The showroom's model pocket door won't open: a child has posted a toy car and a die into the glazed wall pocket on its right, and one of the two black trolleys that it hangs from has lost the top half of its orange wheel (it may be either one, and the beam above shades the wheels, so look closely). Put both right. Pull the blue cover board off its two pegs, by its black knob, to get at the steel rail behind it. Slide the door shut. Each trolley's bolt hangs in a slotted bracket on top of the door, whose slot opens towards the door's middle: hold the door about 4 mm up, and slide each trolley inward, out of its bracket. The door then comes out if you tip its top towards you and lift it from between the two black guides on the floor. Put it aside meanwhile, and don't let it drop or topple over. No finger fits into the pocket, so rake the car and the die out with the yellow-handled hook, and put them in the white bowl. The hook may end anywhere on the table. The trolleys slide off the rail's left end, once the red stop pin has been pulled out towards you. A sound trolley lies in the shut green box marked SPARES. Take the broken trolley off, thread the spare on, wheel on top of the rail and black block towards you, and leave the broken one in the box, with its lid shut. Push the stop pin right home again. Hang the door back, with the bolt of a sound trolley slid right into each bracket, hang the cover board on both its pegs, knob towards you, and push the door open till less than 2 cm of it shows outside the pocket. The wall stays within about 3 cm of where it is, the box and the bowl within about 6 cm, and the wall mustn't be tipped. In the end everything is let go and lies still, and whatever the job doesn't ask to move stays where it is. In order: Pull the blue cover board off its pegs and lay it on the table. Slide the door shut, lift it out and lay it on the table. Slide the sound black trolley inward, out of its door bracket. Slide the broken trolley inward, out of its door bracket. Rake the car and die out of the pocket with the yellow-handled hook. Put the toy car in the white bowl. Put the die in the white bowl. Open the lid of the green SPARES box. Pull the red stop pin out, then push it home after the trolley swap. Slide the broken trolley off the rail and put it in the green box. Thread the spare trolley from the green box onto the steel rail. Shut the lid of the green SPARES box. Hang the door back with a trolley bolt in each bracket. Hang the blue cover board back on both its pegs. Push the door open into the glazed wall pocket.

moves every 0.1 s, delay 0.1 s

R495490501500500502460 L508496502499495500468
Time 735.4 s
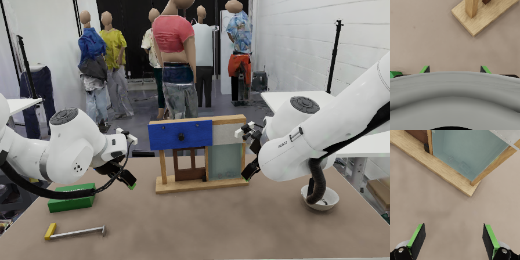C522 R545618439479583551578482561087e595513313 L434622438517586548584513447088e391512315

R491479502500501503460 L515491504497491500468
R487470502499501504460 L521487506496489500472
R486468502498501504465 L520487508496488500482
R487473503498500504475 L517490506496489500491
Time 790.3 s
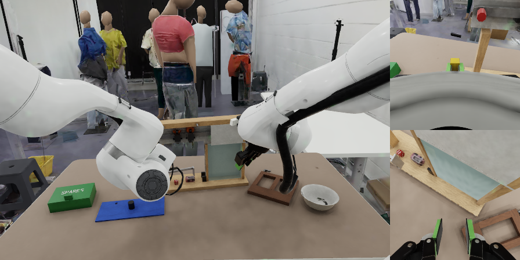C522 R537617450467584543580501560040e590514325 L453611446477537590597499526016e403513323

L499499495
L499499498
hold
hold
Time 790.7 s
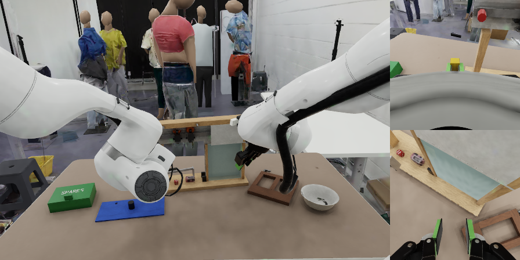C522 R537617450467584543580501560040e589514325 L452611445477537590597499526016e403513321

R488501501501504500517 L498502495496500499490
R476502501502507500517 L496505491491500498490
R466503500502509499514 L492506486486500497490
R469503501502511499505 L491507484483500496490
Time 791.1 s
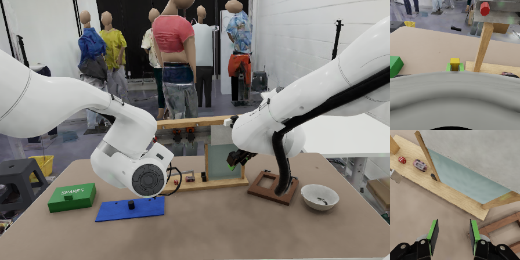C522 R530617450470584546584500555054e588514326 L451613442478546586597499526016e402513318

R477501502502509499500 L491508482482500495490
R481501502501507500500 L491508482481500495490
R484501501501506500500 L491509481481500496490
R485501502501505500500 L492509481481500496490
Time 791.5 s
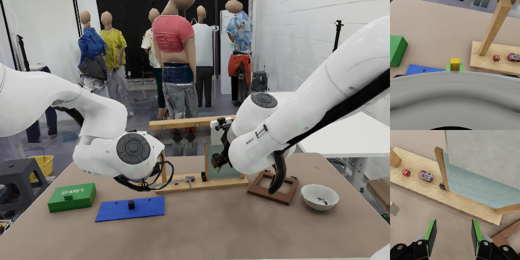C522 R520618451476583550590499545057e586515330 L448616435482568571597499526016e398512312

R484502500501505500500 L492509481482500495490
R483501501501505500500 L493509481481500495490
R484501502501506499500 L492509481481500495490
R484501501501506499500 L493509480481500495490
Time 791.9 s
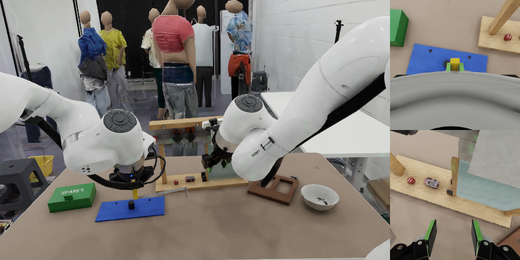C522 R513618451479582553593499538057e585516334 L444620428487585550596499527015e393512310

R477503503503508500500 L493508481482500495490
R470505503504510501500 L492507482481501495490
R470512509508510501500 L493508482481501495490
R474515513512509502500 L494508482481500495490
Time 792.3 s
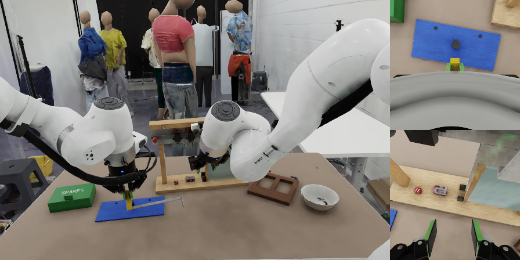C522 R503620451485579559596498526057e584518342 L440624420493596526596500527015e389512311

R482517515514507503500 L494509482482500495490
R485517514514506503500 L495508482481501495490
R489513512512505503500 L494508483481501494490
R491510510510503503500 L494507483481500495490
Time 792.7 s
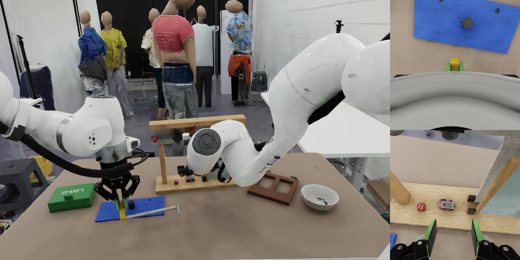C522 R495627457489567573599498516057e579522352 L437628412500600499596500527015e388512316

R494507508507502502500 L494507483482500495490
R495506507506502501500 L494507483482500495490
R494505505505502501500 L496509487485500495490
R495504504505502501500 L496511490488500496490
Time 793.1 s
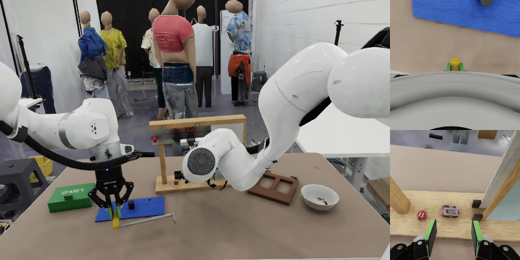C522 R492631460490559580599499512057e576525356 L434631405508596473596500528015e390512323

R497504504504502501500 L499513494494501498490
R497504504504501501500 L500514497497501499490
R497502502 L501508499
R498502503503501501500 L501508499
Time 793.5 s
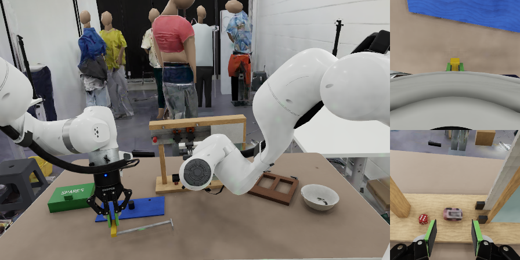C522 R491633461491555583599500511057e574527358 L433637403510593465596500527016e393513329

R498502504503502501500 L501508500
R497502502 L501507499
L501506499
R500497501 L501505499
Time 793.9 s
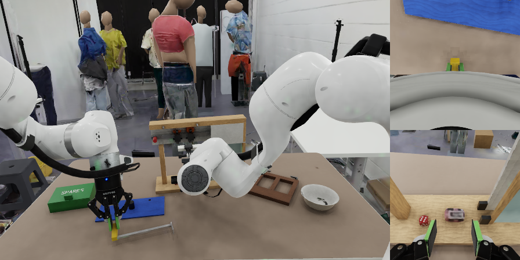C522 R490634462492553585600500509057e573529360 L433639403510593465596500527016e394513331

L501505499
L502506500
L502506500
L501507499
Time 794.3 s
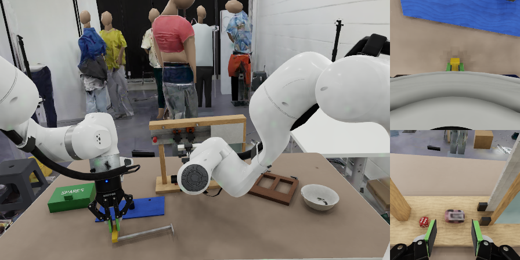C522 R490634462492552585600500509057e573529360 L433641403510593465596500527016e394513331

L501508499
L501505499
L502502500
hold
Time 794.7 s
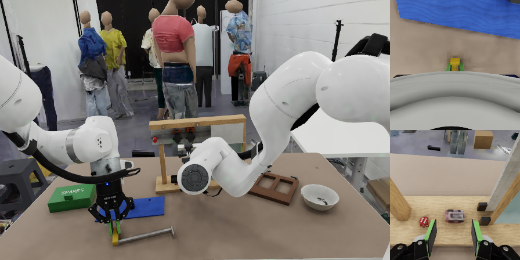C522 R490634462492552585600500509057e573528359 L433643403510593465596500527016e395513333

hold
hold
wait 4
R501503505500500500494 L500500500500500500529
R501506511500500500494 L500500500500500500529
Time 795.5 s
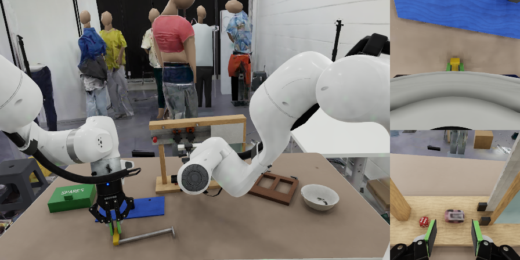C522 R490634462492552585600500509056e573529360 L433643403510593465596500527016e395513333

R499508513 L500500500500500500528
R497508512 L500500500500500500519
R497505509 L499492503500500500510
R498504507 L498485505
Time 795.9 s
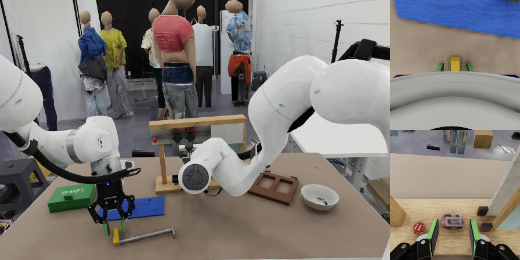C522 R491636466492553585600500509051e572531363 L433643403510593465596500527044e395513333

R498503505 L497486504
R498503504 L496490503
R498502504 L498492503
R498503503 L498490504
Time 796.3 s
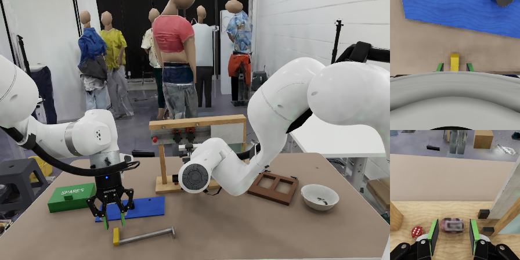C522 R490637468492552585600500509051e572532364 L433638405510593465596500527045e394513331

R498503503 L497491503
R498502503 L497495501
R498503504 L498498500
R498504506
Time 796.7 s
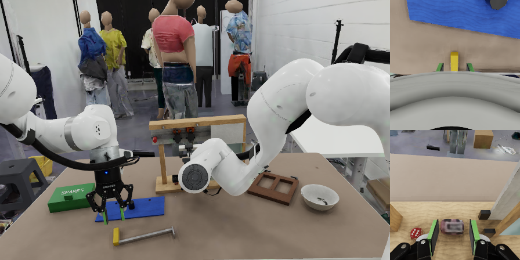C522 R490638469492553585600500509051e572532365 L433636406510593464596500527045e394513331

R498504507
R498504507
R498503504
R498502501
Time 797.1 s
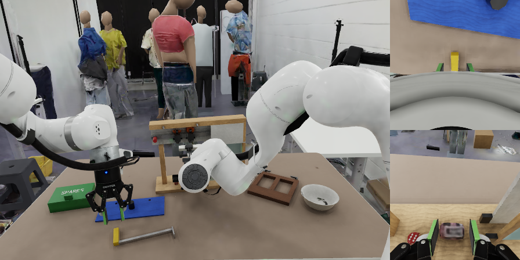C522 R490639471492553585600500509051e572534366 L432635406510593465596500527045e394513331

hold
hold
hold
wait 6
R500500500500500500460 L493498505504500501500
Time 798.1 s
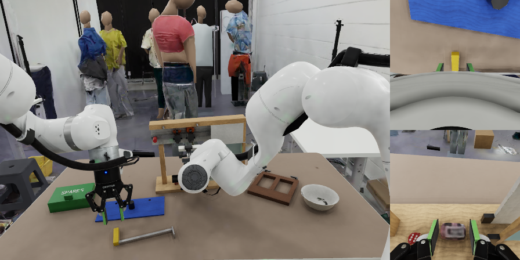C522 R490639471492552585600500509051e571534367 L432635406510593465596500527045e393513330

R500500500500500500460 L486495509509500502500
R500500500500500500460 L478492513514501503500
R500500500500500500462 L474491514516501504500
R500500500500500500462 L473492516517501504500
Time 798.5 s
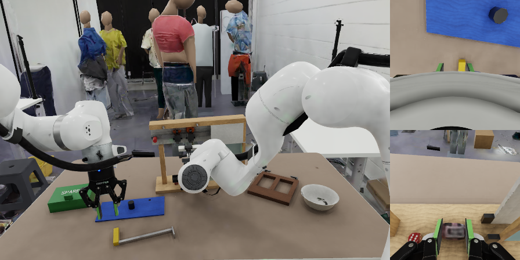C522 R490639471492552585600500509038e571534367 L426633411506598479597499526045e389512323

R500500500500500500462 L473492516517501504500
L473492516517501504500
L472492516517501505500
R501492495 L472492517518501505500
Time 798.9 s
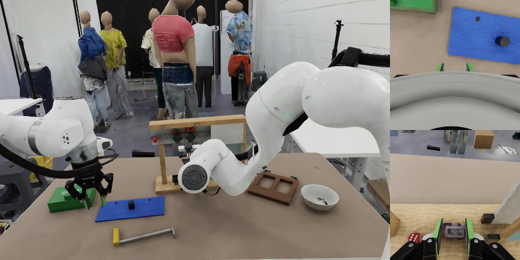C522 R490639471492552585600500509038e571534366 L414629418501600504597498524045e384512312

R502485489 L473491517518502504500
R504481482 L473491516517502504500
R506483479 L472491516517501504500
R508486475 L472491517518501505500
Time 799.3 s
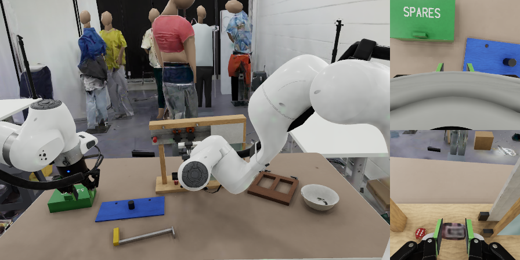C522 R490634466492552585600501509038e573530361 L402624426495595530598498521045e383513302

R509484472 L472492517518501504500
R513482470498500500490 L473492517517501504500
R516482472496500500490 L474492517516501504500
R522485477492501499490 L478493514514500504500
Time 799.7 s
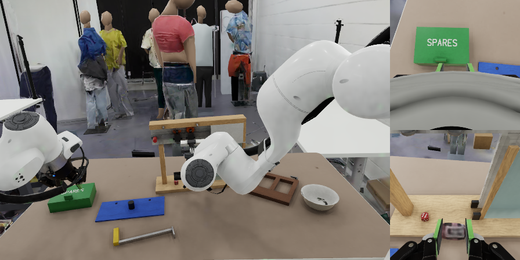C522 R494627455492553584600501509038e576523351 L391620433491584554598499519045e388514299

R525486481489501499490 L481495513512500503500
R528487483486501498490 L486500510509501503500
R530487484486501498490 L489505508507501502500
R530489484486502499490 L495509504504500501500
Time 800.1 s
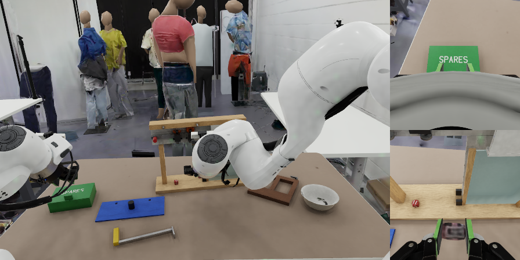C522 R504621448494566575600501507038e582517338 L384618437488574567598500518045e400513305

R530490484486501499490 L498509502
R531492486487501499490 L500509502
R532493487488501499490 L500507502
R532496488489500499490 L499508501
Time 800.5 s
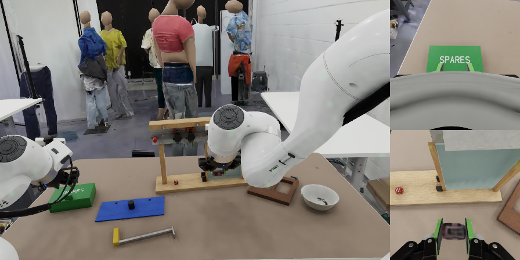C522 R517617443497579561600500505038e586514326 L383622438487572568598500518045e408514312

R533496489490500500490 L500507501e510502513
R533498491491500500490 L500507501
R533500491492500500490 L499506502
R532502493493500500490 L500503502
